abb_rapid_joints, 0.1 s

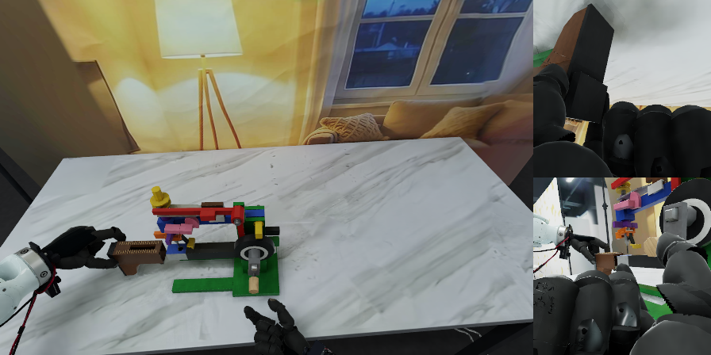R joints -106 -67 54 -88 95 18 19, 308 12 111, 85 27 45, 3 -89 46, 35, tips 10 -121 206, 23 -155 203, -1 -111 118, 8 -116 107, 22 -114 97. L joints -91 37 104 -71 41 -35 7, 461 357 90, 1 -71 -71, 100 0 1, 36, tips -17 133 200, -7 168 193, -10 125 107, -2 127 93, 8 125 80. Camera 77 -4 704, 72 -1 -70, -4 -100 -2
T_ROB_R: MoveAbsJ [-105.9,-67.4,54.2,-88.0,95.4,17.5,19.1], vmax, fine, tool0;
T_ROB_R: g_MoveTo 35.0;
T_ROB_R: Set_thumb [10.0,-120.5,206.3];
T_ROB_R: Set_index [23.2,-155.3,203.2];
T_ROB_R: Set_middle [-0.9,-111.5,118.3];
T_ROB_R: Set_ring [7.6,-115.8,107.2];
T_ROB_R: Set_little [22.1,-113.6,96.5];
T_ROB_L: MoveAbsJ [-90.8,36.6,103.5,-71.0,41.2,-35.1,7.1], vmax, fine, tool0;
T_ROB_L: g_MoveTo 35.6;
T_ROB_L: Set_thumb [-17.4,133.1,199.9];
T_ROB_L: Set_index [-6.9,168.1,193.3];
T_ROB_L: Set_middle [-10.5,125.1,107.2];
T_ROB_L: Set_ring [-1.6,126.9,92.6];
T_ROB_L: Set_little [8.3,124.8,80.4];

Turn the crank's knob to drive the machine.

T_ROB_R: MoveAbsJ [-107.0,-68.5,54.3,-88.5,96.5,17.2,18.3], vmax, fine, tool0;
T_ROB_R: g_MoveTo 35.5;
T_ROB_R: Set_thumb [10.1,-120.5,206.3];
T_ROB_L: g_MoveTo 0.0;
T_ROB_L: Set_thumb [-17.6,133.2,199.8];
T_ROB_L: Set_index [-7.0,168.2,193.4];
T_ROB_L: Set_little [8.3,124.8,80.3];
